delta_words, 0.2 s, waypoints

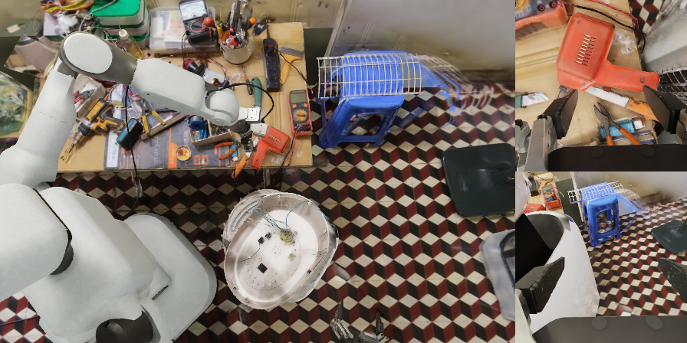R 275 1010 -134, 24 56 79, 95 4 -32, 100. L -9 1187 400, 29 96 -1, -13 3 -99, 72. Camera 1290, 0 97 23, 100 0 0

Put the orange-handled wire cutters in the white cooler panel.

L left 37 down 1 near 18 tipnear 1 ccw 8 tipright 1 close 11
